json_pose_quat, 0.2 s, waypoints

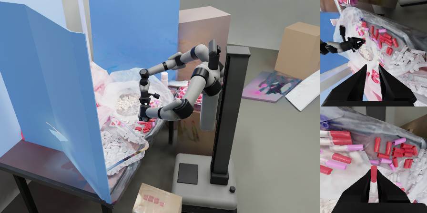R 424 -155 67, -13 24 -96, 4 97 24, 14. L 392 70 176, 20 -73 -65, 0 66 -75, 30. Camera 78 1514 1246, 12 -82 -56, -99 -14 0
{"right": {"position": [0.424, -0.155, 0.067], "rotation": [0.065, -0.015, -0.990, -0.120], "gripper": 0.014}, "left": {"position": [0.392, 0.070, 0.176], "rotation": [0.093, -0.042, 0.907, -0.409], "gripper": 0.030}}

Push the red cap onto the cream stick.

{"right": {"position": [0.437, -0.169, 0.039], "rotation": [0.069, -0.016, -0.997, -0.032], "gripper": 0.000}, "left": {"position": [0.393, 0.082, 0.179], "rotation": [0.092, -0.043, 0.910, -0.403]}}
